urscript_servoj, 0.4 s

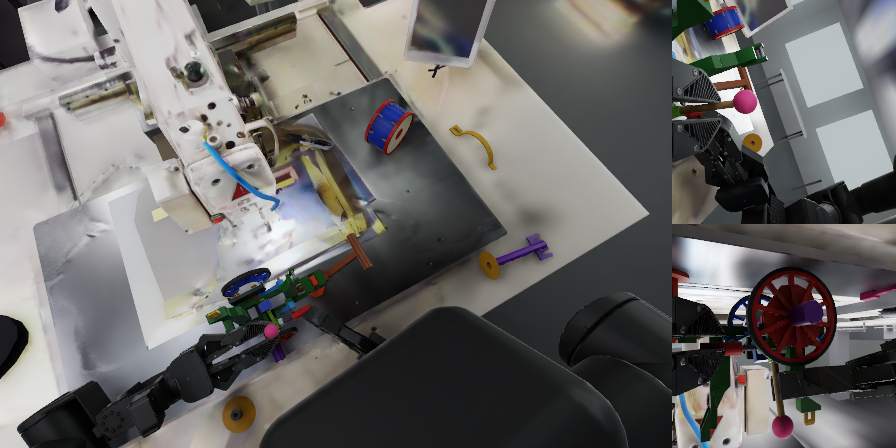R joints 24 -40 59 -122 86 37 -20, 257 0 78, 86 51 1, -2 0 100, 13. L joints -68 62 -126 -93 27 -64 -10, 255 76 119, -1 -100 -1, -95 1 -33, 16. Camera 137 14 757, 35 -19 -92, -47 -88 0
servoj([0.4249, -0.6958, 1.0251, -2.1234, 1.4961, 0.6432, -0.3488]) # right
rq_move(225) # right
servoj([-1.1936, 1.0860, -2.2019, -1.6214, 0.4640, -1.1099, -0.1723]) # left
rq_move(217) # left

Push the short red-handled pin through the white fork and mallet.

rq_move(255) # right
servoj([-1.1939, 1.1371, -2.2489, -1.4800, 0.5608, -1.2855, -0.3033]) # left
rq_move(214) # left
